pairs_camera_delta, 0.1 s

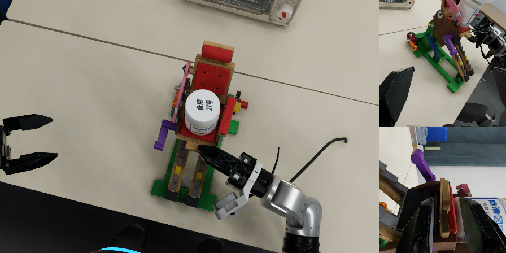R 25 45 658, -87 -48 13, 0 -27 -96, 24. L -237 19 605, 94 -18 31, 34 67 -65, 81. Camera 808, 0 -26 -97

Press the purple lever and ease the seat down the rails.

R: position x=+0 y=+0 z=+0 rotation rx=+0.0 ry=+0.2 rz=-0.1 grip=+1 | L: position x=+24 y=-2 z=+6 rotation rx=+3.6 ry=-2.2 rz=+10.4 grip=+1
